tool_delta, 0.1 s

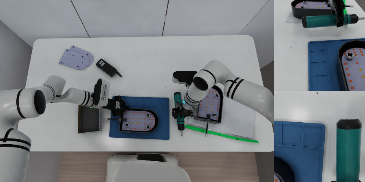R 167 799 120, -6 98 -20, 100 7 5, 32. L -73 801 157, 71 71 -4, -6 0 -100, 3. Camera 852, -3 96 29, 100 3 0

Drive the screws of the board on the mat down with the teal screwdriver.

R496486480513508487468 L500500500500500500497
